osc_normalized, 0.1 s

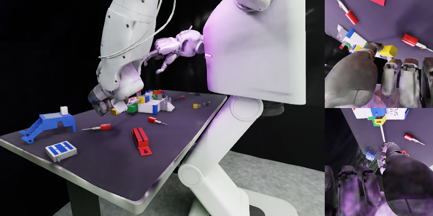R 392 108 224, 53 23 -81, -56 -62 -55, 53, tips -44 -63 202, -42 -126 201, -18 -75 99, 1 -78 90, 19 -87 80. L 400 338 73, 14 -51 -85, 97 25 1, 17, tips -41 83 194, -40 110 196, -17 75 101, 3 76 93, 21 82 84. Camera -30 775 243, 47 -85 -26, -88 -48 0

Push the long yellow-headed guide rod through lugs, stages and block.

[0.000, 0.000, 0.000, 0.000, 0.000, 0.000, -0.18, 0.000, 0.000, 0.000, 0.000, 0.000, 0.000, 0.000, 0.000, 0.000, 0.000, 0.000, 0.000, 0.000, 0.000, 0.000, 0.004, -0.020, 0.000, 0.000, 0.000, 0.000, 0.99, 0.000, 0.000, 0.000, 0.000, 0.000, 0.000, 0.000, 0.000, 0.000, 0.000, 0.000, 0.000, 0.000, 0.000, 0.000]
